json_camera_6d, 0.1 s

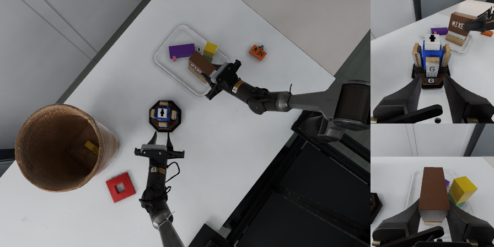R 85 -186 856, -65 -53 55, 66 -75 5, 41. L -80 41 840, 6 -82 56, 100 6 -1, 42. Camera 938, 0 -7 -100
{"right": {"position": [0.085, -0.186, 0.856], "rotation": [-0.382, -0.395, -0.835, 0.659, -0.750, 0.054], "gripper": 0.041}, "left": {"position": [-0.080, 0.041, 0.840], "rotation": [0.028, -0.562, -0.827, 0.998, 0.062, -0.008], "gripper": 0.042}}

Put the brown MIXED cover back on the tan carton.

{"right": {"position": [0.085, -0.186, 0.864], "rotation": [-0.383, -0.396, -0.834, 0.656, -0.753, 0.056], "gripper": 0.000}, "left": {"position": [-0.080, 0.042, 0.840], "rotation": [0.030, -0.563, -0.826, 0.998, 0.064, -0.008], "gripper": 0.042}}
